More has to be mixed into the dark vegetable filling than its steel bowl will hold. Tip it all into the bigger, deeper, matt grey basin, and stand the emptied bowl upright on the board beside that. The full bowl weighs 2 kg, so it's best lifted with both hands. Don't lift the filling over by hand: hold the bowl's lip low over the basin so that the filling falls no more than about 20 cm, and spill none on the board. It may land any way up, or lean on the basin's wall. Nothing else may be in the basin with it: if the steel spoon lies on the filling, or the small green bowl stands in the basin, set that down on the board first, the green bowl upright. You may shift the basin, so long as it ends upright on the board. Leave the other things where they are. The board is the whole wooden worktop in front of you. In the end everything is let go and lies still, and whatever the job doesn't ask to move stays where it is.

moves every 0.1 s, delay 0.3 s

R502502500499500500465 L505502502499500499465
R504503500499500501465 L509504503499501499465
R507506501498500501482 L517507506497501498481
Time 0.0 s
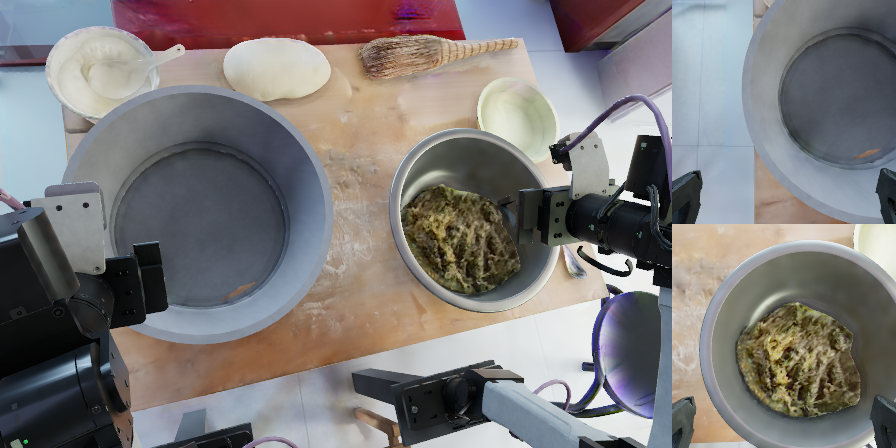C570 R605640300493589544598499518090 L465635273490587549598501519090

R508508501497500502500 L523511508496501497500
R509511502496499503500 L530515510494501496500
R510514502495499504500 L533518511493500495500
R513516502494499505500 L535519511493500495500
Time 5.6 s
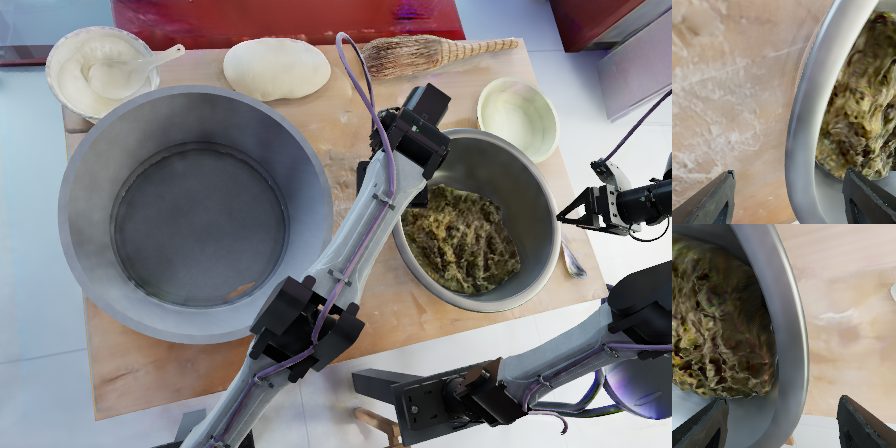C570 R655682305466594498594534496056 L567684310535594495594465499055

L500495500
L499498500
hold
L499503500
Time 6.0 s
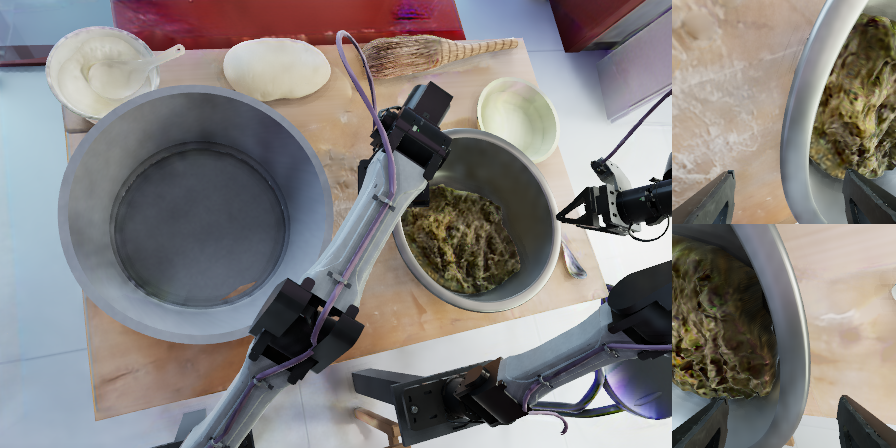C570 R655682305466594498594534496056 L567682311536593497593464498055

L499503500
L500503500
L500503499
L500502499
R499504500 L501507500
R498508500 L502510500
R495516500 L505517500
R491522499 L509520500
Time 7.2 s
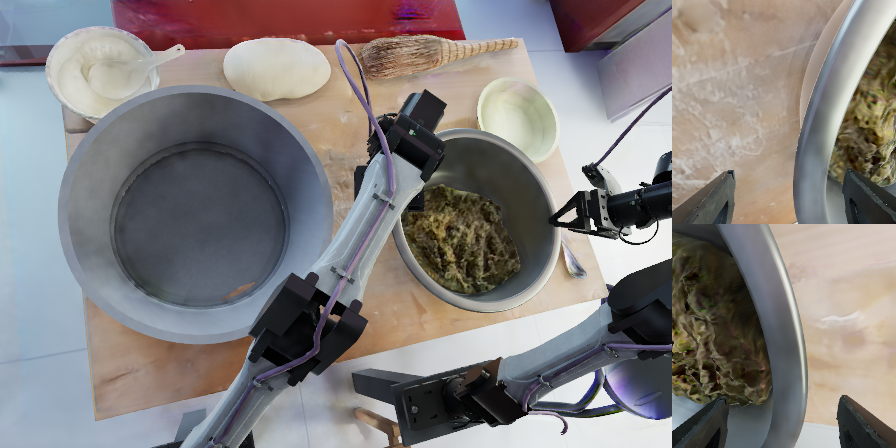C570 R654688304465593497593535495056 L567689310534594494594466500055

R495508506504500497500 L509511505503500499500
R495504505504501497500 L507510503
R494503504503501497500 L507507504503500499500
R494501503502501497500 L505509503
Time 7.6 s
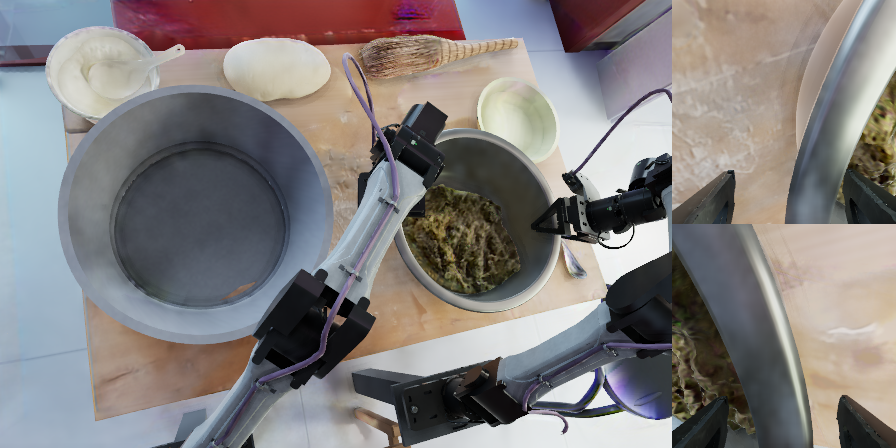C570 R651696304464593496593536496056 L570695309535594494594465499055

R494499503502501498500 L504510502
R495499502502500498500 L505508502
R494500501 L505508502
R494499500 L504508501
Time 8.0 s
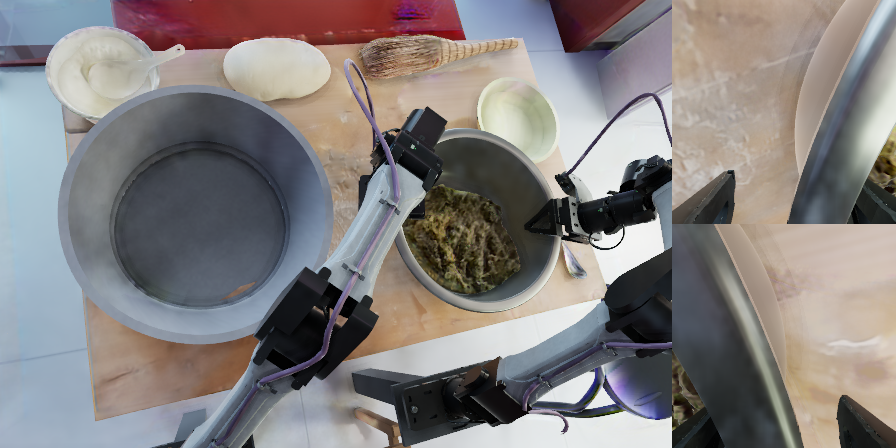C570 R650700304465594496594535496056 L572697310536593495593464498055

R495497501 L503506501
R496495501 L502506501
R496494500 L501506500
R496494500 L501506500
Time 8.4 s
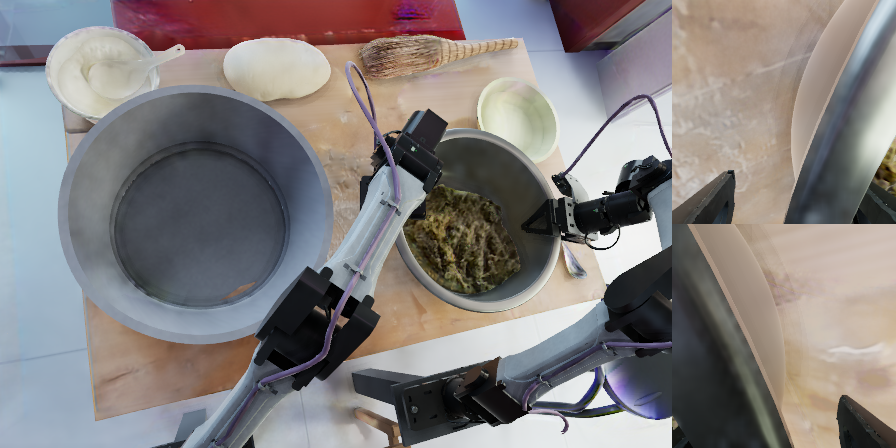C570 R650701305465594497594535496056 L573698310536593496593464498055

R495494500 L501506500
R496494500 L500506500
R498495500 L500506500
R500497500 L499506500
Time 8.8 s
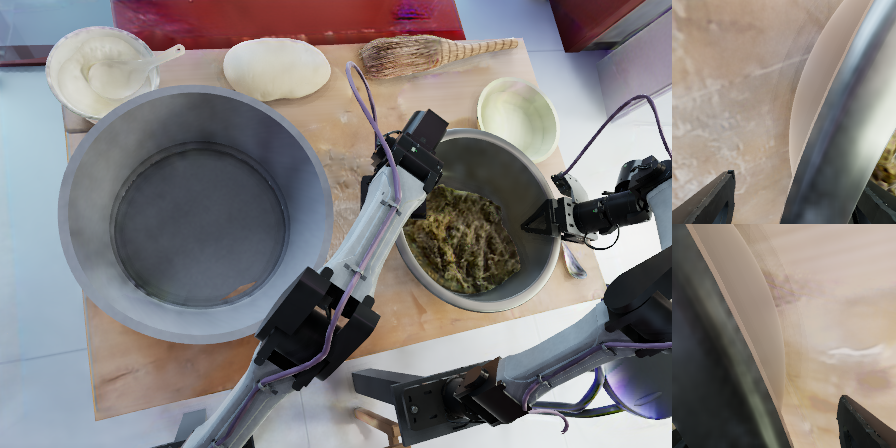C570 R649701305465594497594535496056 L573698310537593497593463498055

L499505500
L499505499
L499505499
L499504499
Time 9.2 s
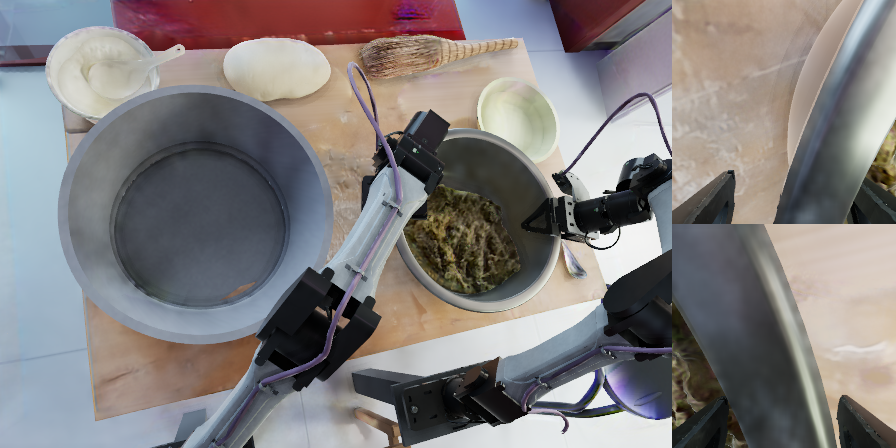C570 R649699305466594498594533496056 L573698311536593497593464498055

L500504499
L500503500
L500503500
hold
hold
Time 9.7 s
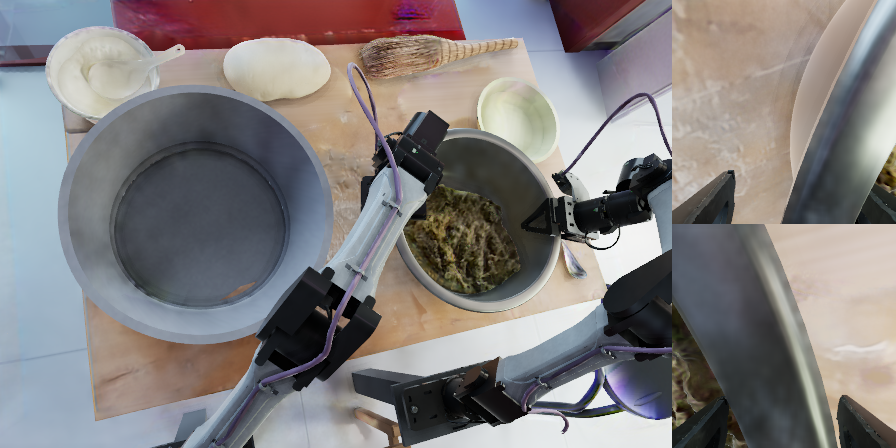C570 R649699305466594498594534496056 L573699310536593497593464498055

L500498500
L500498500
L500498500
L500498500
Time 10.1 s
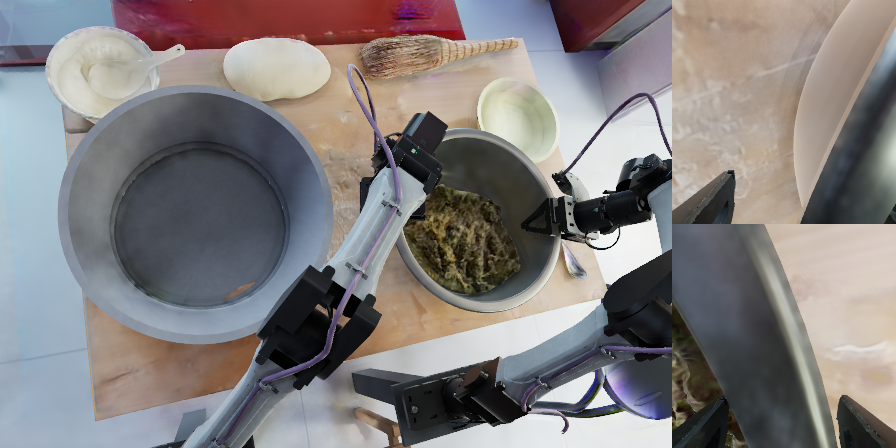C570 R649699305466594498594534496056 L573700310535593497593465498055

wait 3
R500501500500500500460 L500498500500500500460
R500501500500500500460 L500498500500500500460
R500501500500500500463 L500498500500500500464
R496499498499500501482 L496500500499499501482
R496499498499500501483 L497499499499498501483
R496499498499500501483 L497499499499498501483
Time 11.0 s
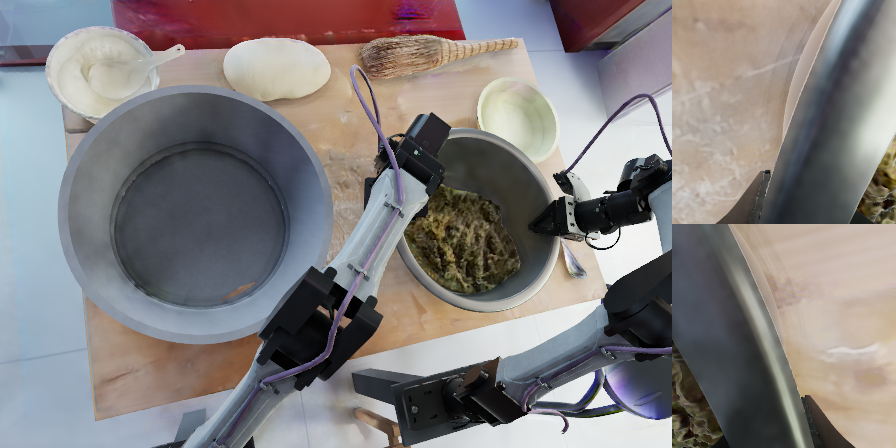C570 R650700305467595499595532496018 L575700310537593497593463496018

R497499498 L497499499
R497499499 L498499499
R497499499 L498499499
R497499499 L498499499
R497499498 L498499499
R497499499 L498499499
R497499499 L498499499
R497499499 L498499499
R497499498 L498499499
R497499499 L498499499
R497499499 L498499499
R497499499 L498499499
R497499498 L498499499
R497499498 L498499499
R497499498 L498499499
R497499499
R497499499
R497499498
R497499498
R497499498
R497499499
R497499499
R497499498
R497499498
R497499498
R497494499 L499494499
R497489499500500501490 L499489499
R497479499 L499479500501499500490
R498468500502500501490 L500469501
R501454503504500499490 L502458504504499499490
R504442508508501498490 L506448509507499497490
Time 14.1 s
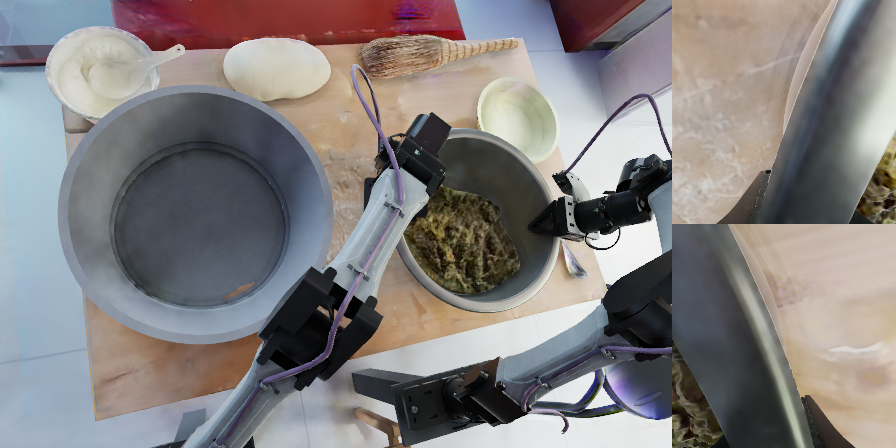C570 R649700305467594498594533496018 L574699309535593496593464496018

R505434512511501496490 L507445513511499495490
R504431512513501495490 L506446514513500494490
R499431510515501494490 L500447512516500494490
R493429511518500494490 L496445511518500494490
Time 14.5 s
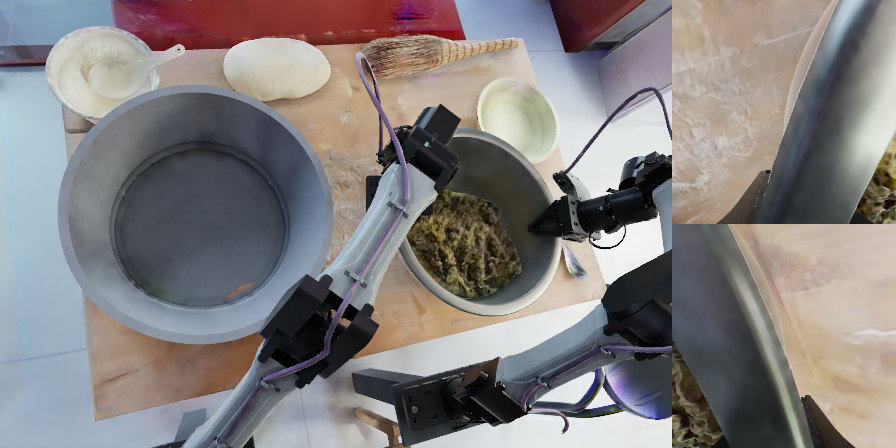C570 R646694304462592495592538497018 L571690307530595494595470499018

R486428514522500495490 L489442511522499494490
R480425518525499497490 L482437514525498495490
R477424523529499497490 L480435518529498496490
R477426525530499498490 L480436521530498496490
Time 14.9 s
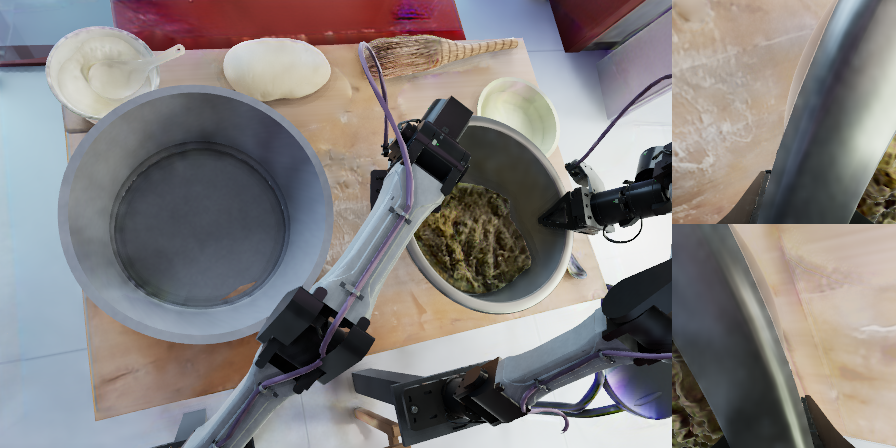C570 R644685305462593498593538500018 L569681306531595498595469500018

R478427526531499498490 L481439522531498496490
R478429527532500498490 L481440523532499497490
R478427527533500499490 L481439524533499497490
R478425529534500499490 L481436526534499498490
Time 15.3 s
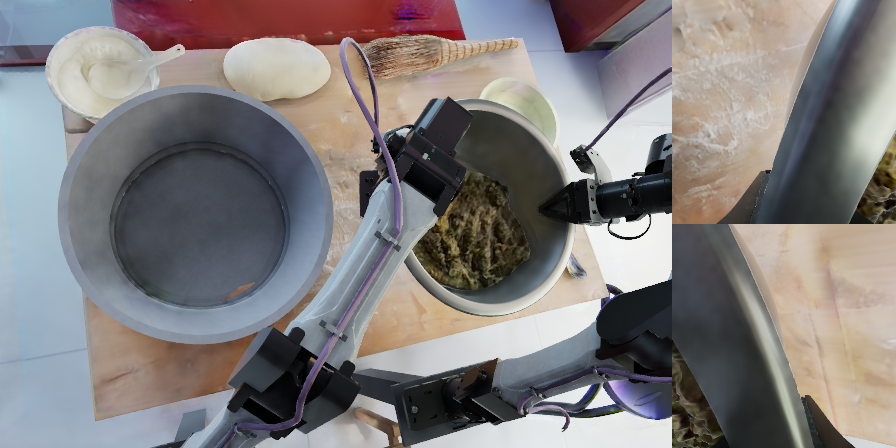C570 R636673307461592507592538510018 L560668304529595512596470501018

R486435527530502499490 L488446528530501498490
R485433528531502500490 L488444529531501498490
R484429529533501500490 L487443530533501498490
R489432528531502499490 L492447531531502498490
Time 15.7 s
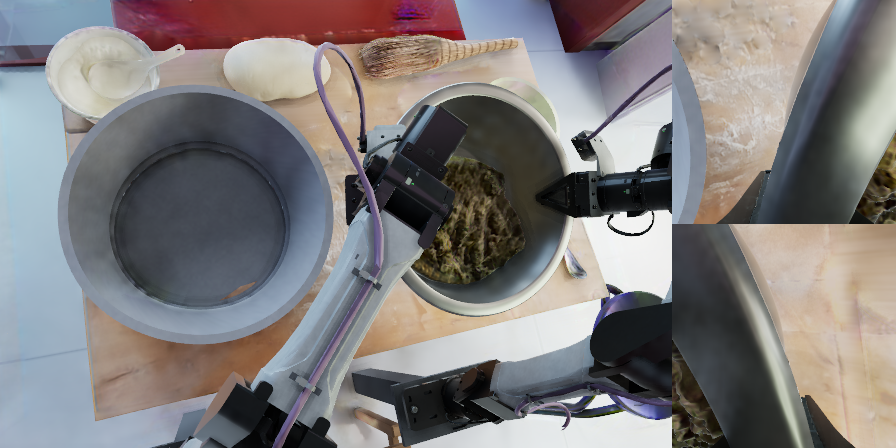C570 R627664309459590516591538519018 L552659302527593525596472502018

R485424529534502500490 L488439531534501499490
R491430528532503500490 L493444533532503499490
R486424530534502500490 L489439532535502499490
R491430528532503500490 L493444533533503499490
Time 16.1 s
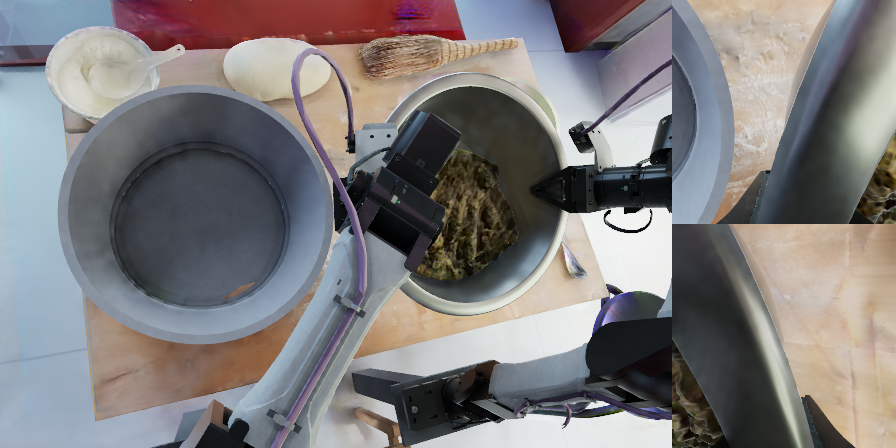C570 R622659311458588521590537525018 L547653301525591532596472504018

R485425531535502501490 L488440533535502500490
R490430529533503501490 L492443533533502500490
R484425531535502502490 L488439533535502500490
R490429530533502502490 L492443534533502500490
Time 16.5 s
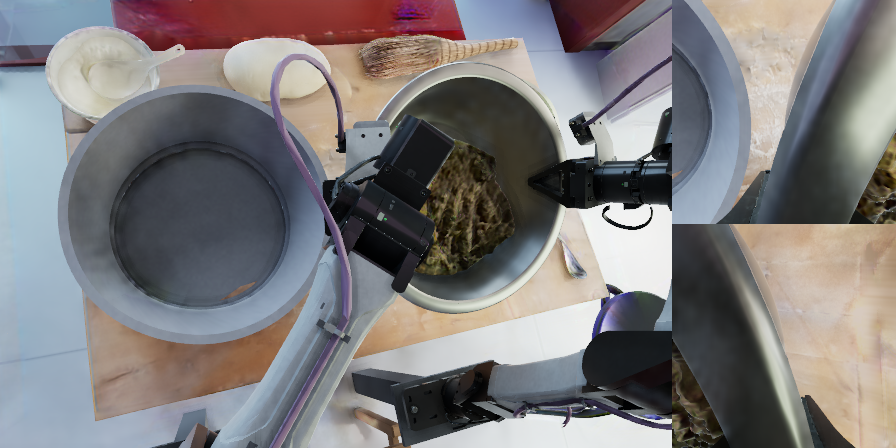C570 R617654313457586526589536529018 L543649300524589538596473504018

R495433529532503502490 L497446534532503500490
R488432531533502502490 L490445533533502501490
R490434529532502502490 L493447533532503501490
R480431531533501503490 L484444531533501502490
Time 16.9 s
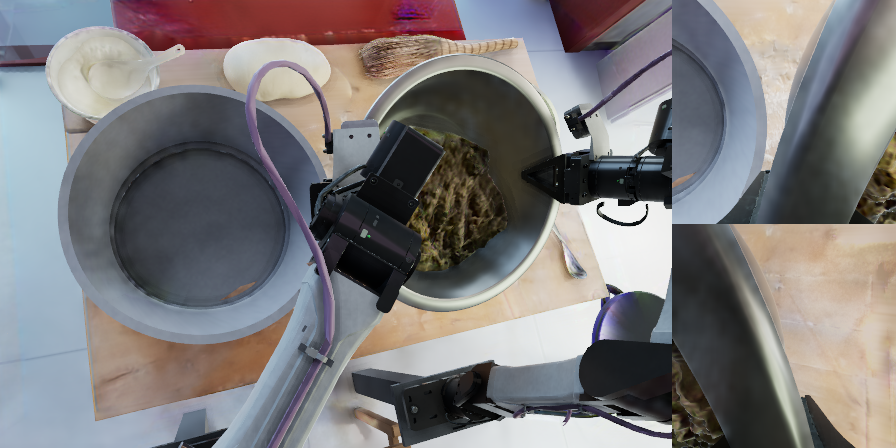C570 R612651314455585529588535534018 L538646299522588543596473506018

R485433529532502503490 L488445531532502502490
R477435531532500504490 L481446529532500503490
R471437534532499505490 L475447528533499503490
R477439533531500505490 L481449530532500503490
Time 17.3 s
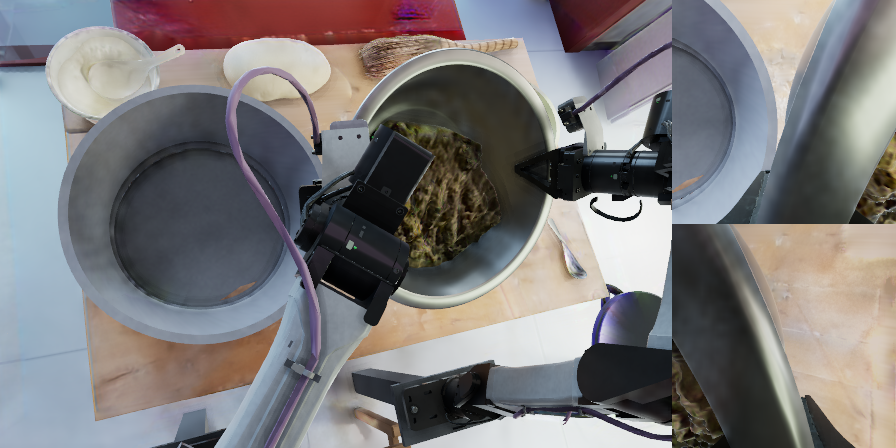C570 R608649316454584530586534537018 L534644298520586547596473507018

R473440534531499506490 L477449529532499504490
R470440534531498506490 L476449529532499505490
R464440536532497507490 L471450528532498506490
R473440533531500507490 L477449530532499506490
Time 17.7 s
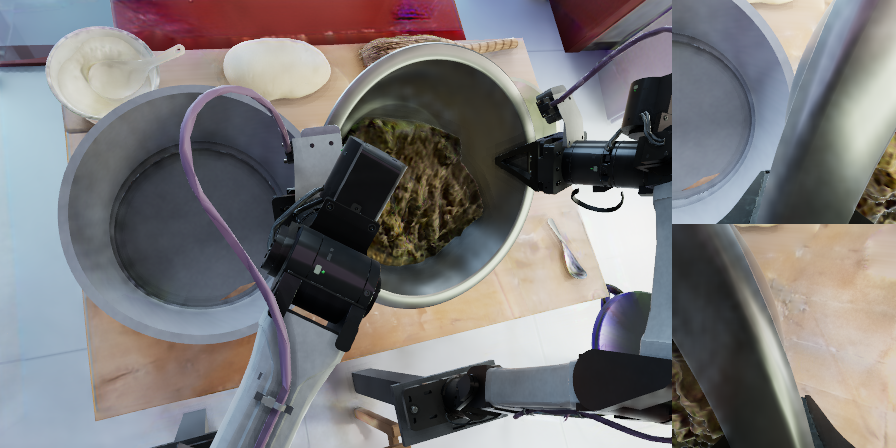C570 R599648318452582530584533543018 L526643296517585551596474512018

R471439535531499508490 L475448530532499507490
R482438533531501507490 L486448534532501506490
R476437535532500508490 L481449534532500507490
R483438535531502508490 L486449535531501507490
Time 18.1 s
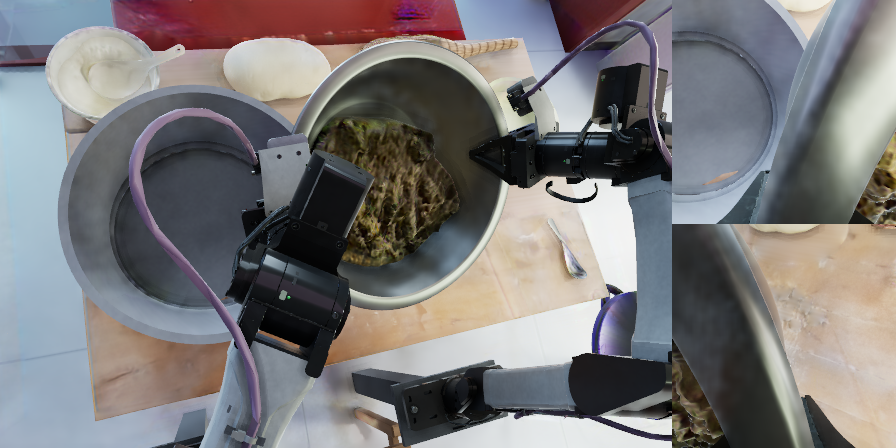C570 R588648319449581528580534549018 L518643293512584553595475518018

R474438537531500509490 L479449533532500507490
R481436536531501508490 L484448535532501507490
R487437536530502508490 L489448536531502507490
R480437538531500509490 L484448536531500508490
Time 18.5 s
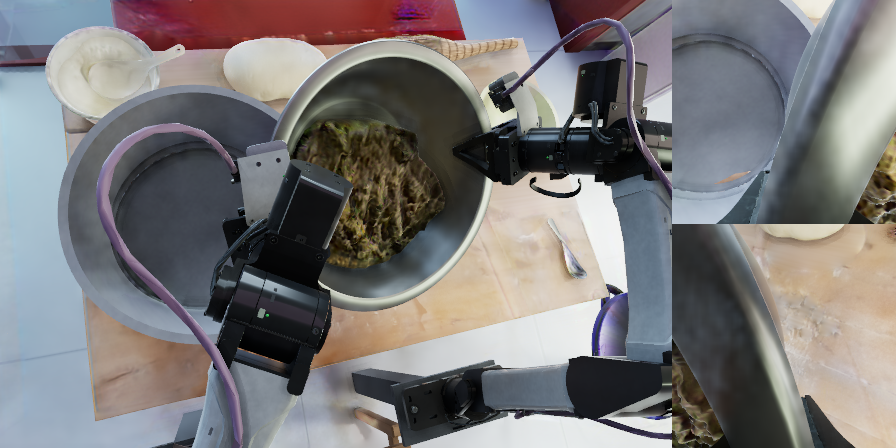C570 R582648320447580528578534553018 L513643291509583555595476521018

R483438537530501509490 L488449538531501508490
R486438538530501509490 L489449538531501508490
R491438537530502509490 L493448539530502508490
R480438540530500510490 L484449537531500508490
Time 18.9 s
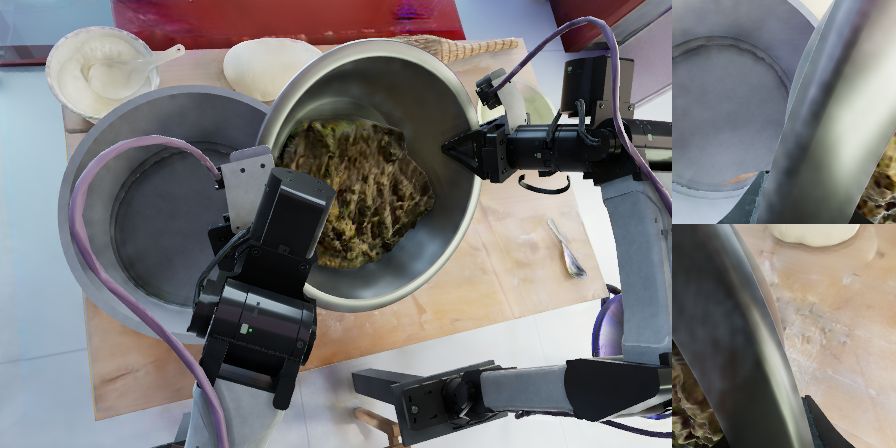C570 R577648321446579528576533555018 L509642289507582556594476523018

R481438540530500510490 L484449537531500508490
R482438539530501510490 L486449538531501508490
R490436538530502510490 L492447540531502508490
R494435537530503510490 L496446541531503508490
